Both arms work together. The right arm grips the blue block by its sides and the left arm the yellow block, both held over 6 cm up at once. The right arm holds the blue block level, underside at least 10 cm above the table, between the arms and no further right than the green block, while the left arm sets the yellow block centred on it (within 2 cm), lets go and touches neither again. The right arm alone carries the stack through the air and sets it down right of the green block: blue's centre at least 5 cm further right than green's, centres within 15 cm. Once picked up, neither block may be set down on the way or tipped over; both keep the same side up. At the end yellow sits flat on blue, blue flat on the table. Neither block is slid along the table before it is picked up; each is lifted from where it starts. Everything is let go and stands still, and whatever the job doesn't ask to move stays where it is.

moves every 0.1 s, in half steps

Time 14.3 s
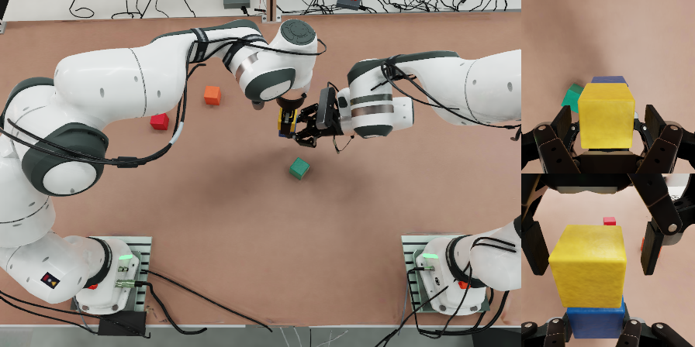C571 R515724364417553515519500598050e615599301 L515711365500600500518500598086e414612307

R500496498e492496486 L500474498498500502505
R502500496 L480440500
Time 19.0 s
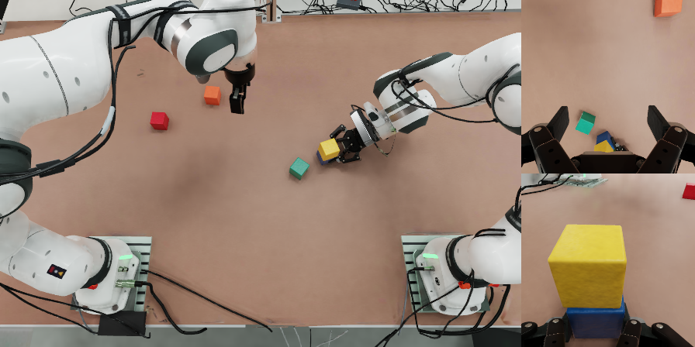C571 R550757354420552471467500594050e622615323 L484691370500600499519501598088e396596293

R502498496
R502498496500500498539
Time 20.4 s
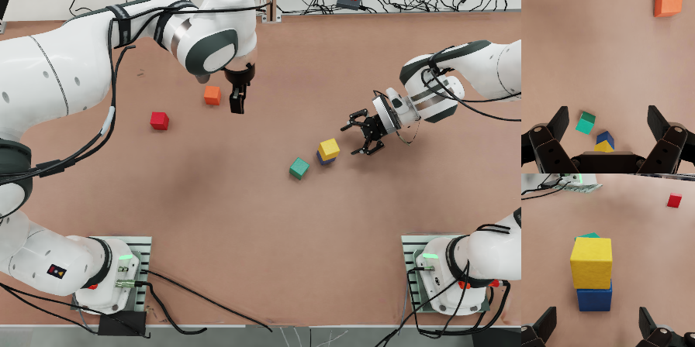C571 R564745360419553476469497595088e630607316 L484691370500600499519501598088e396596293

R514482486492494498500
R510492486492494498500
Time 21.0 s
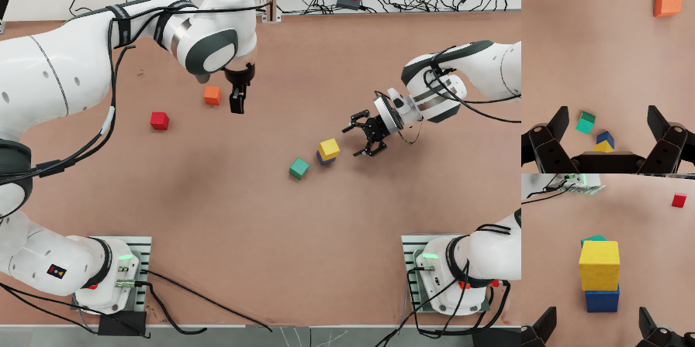C571 R565744358419553473468499595088e630606315 L484691370500600499519501598088e396596293

R504494504
R502496506
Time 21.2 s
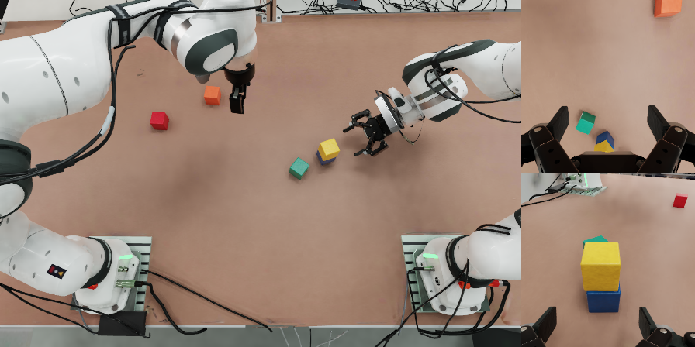C571 R565743358420552472467500594088e630606315 L484691370500600500519501598088e396596293

R500498504
hold
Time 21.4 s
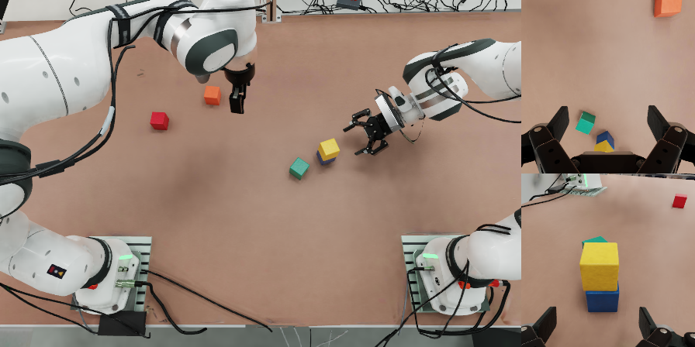C571 R565743359420552472467500594088e630606315 L484691370500600500519501598088e396596293

hold
hold
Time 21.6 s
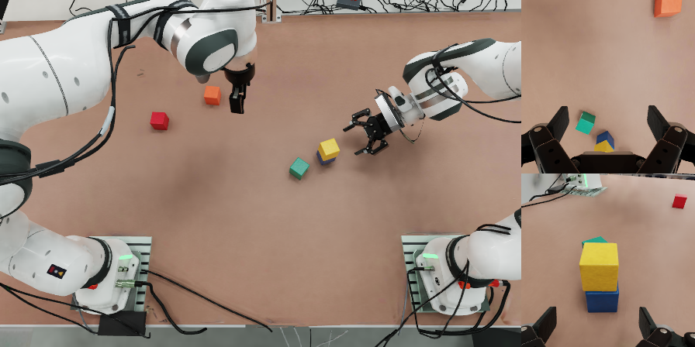C571 R565742359420552472467500594088e630606315 L484691370500600500519501598088e396596293

hold
hold
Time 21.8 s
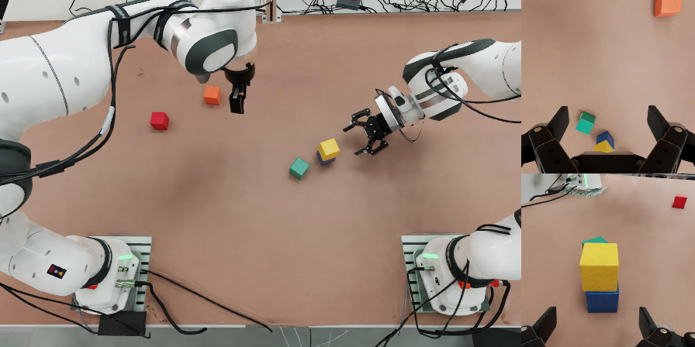C571 R565742359420552472467500594088e630606315 L484691370500600500519501598088e396596293

hold
hold
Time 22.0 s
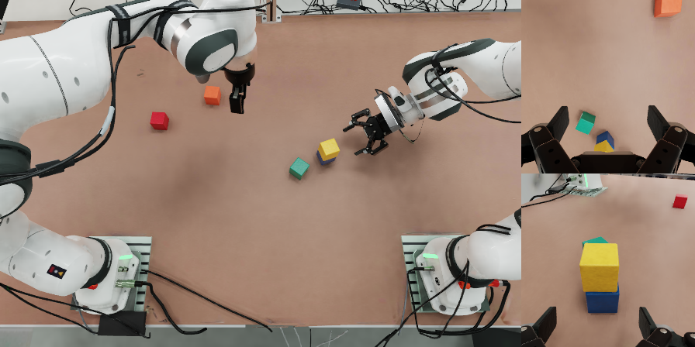C571 R565742358420552472467500594088e630606315 L484691370500600500519501598088e396596293

hold
hold
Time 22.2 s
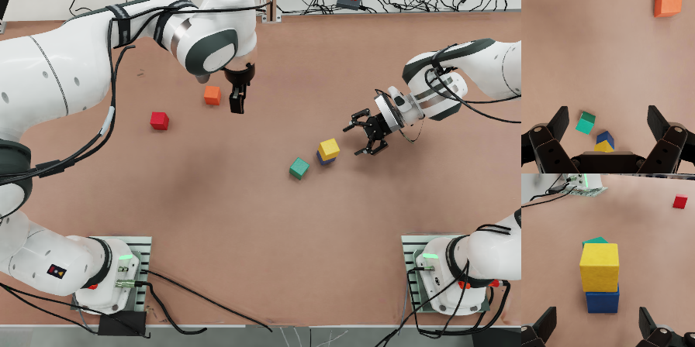C571 R565742358420552472467500594088e630606315 L484691370500600500519501598088e396596293

hold
hold
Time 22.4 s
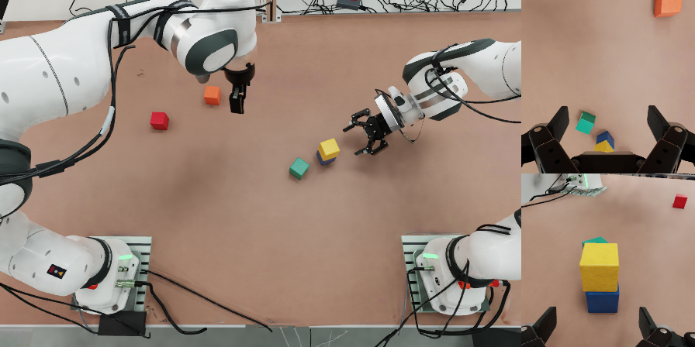C571 R565743359420552472467500594088e630606315 L484691370500600500519501598088e396596293

hold
hold
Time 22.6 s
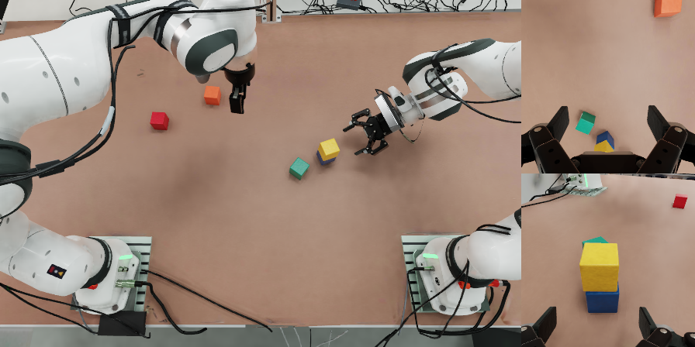C571 R565743359420552472467500594088e630606315 L484691370500600500519501598088e396596293

hold
hold
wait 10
done
